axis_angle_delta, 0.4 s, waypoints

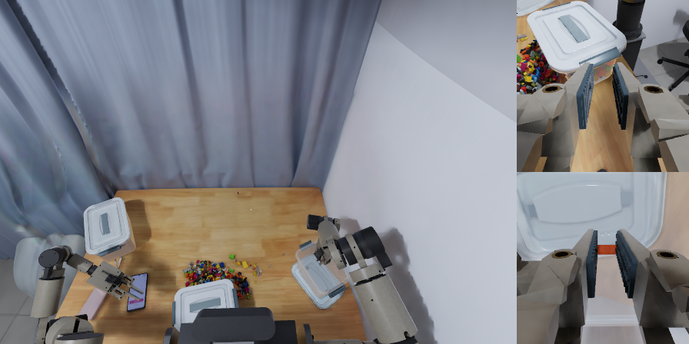R 436 -362 123, 1 0 -100, 90 43 1, 14. L 265 407 231, -30 -79 -54, -94 35 -1, 16. Camera -84 -34 1258, 70 -3 -71, -3 -100 2

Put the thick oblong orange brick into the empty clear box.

right position: -0.2 0.0 -7.4; rotation: -0.19 0.85 0.50 0.3; gripper: 0.0
left position: 0.1 0.0 0.0; gripper: 1.6
